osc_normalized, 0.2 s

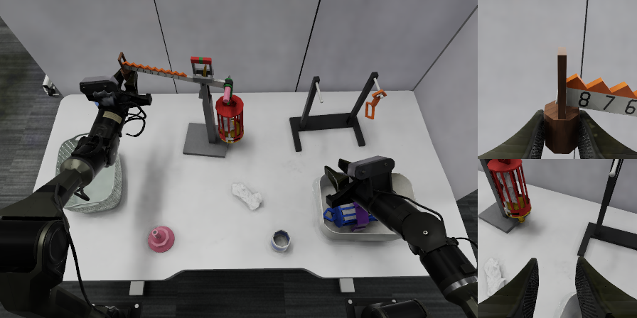R 291 -197 245, 78 41 -47, 46 -89 -1, 29. L 526 272 281, 99 -11 -8, -11 -99 1, 25. Camera -1 11 857, 46 0 -89, -1 -100 0

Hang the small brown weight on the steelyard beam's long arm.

[0.000, 0.000, 0.000, 0.000, 0.000, 0.000, 0.39, -0.009, -0.079, -0.016, 0.000, 0.000, 0.000, 1.00]
